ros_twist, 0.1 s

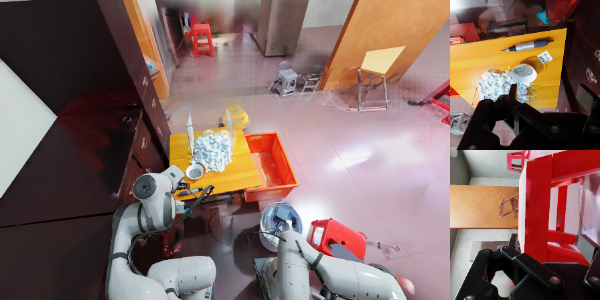R -10 -592 236, 74 -67 -9, -8 4 -100, 88. L 346 259 781, 47 0 -88, 3 100 2, 89. Camera -66 28 1544, 63 -2 -78, -6 -100 -3

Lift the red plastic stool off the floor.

right_twist: {linear: {x: -0.005, y: -0.004, z: -0.003}, angular: {x: 0.00, y: 0.00, z: 0.00}}
right_gripper: {position: 0.088}
left_twist: {linear: {x: 0.000, y: 0.000, z: 0.000}, angular: {x: 0.00, y: 0.00, z: 0.00}}
left_gripper: {position: 0.089}
